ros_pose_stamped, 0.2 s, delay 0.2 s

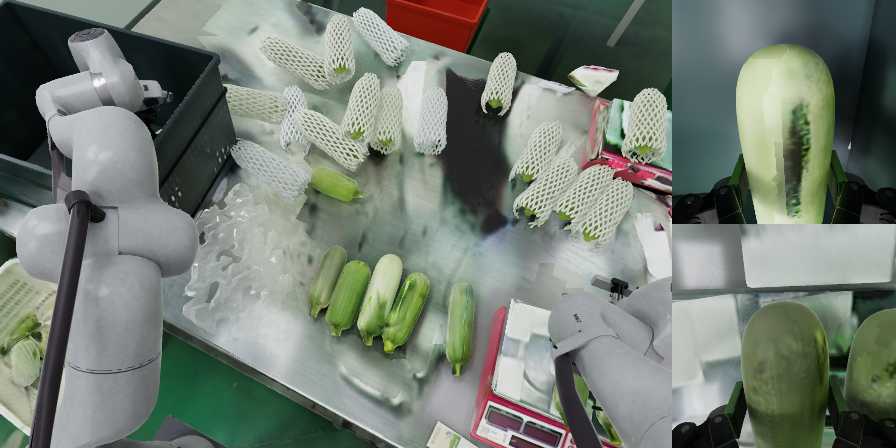R 537 -371 133, 1 0 -100, 6 -100 0, 72. L 572 709 140, -8 -6 -99, 8 -100 6, 68. Camera 160 -5 1032, 43 20 -88, 42 -91 0
right_pose: {position: {x: 0.5369, y: -0.3708, z: 0.1326}, orientation: {x: 0.999, y: 0.032, z: 0.003, w: 0.002}}
right_gripper: {position: 0.0720}
left_pose: {position: {x: 0.5722, y: 0.7086, z: 0.1401}, orientation: {x: 0.998, y: 0.038, z: -0.043, w: 0.031}}
left_gripper: {position: 0.0682}

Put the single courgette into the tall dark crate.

right_gripper: {position: 0.0322}
left_pose: {position: {x: 0.5716, y: 0.7092, z: 0.1423}, orientation: {x: 0.998, y: 0.038, z: -0.042, w: 0.030}}
left_gripper: {position: 0.0875}
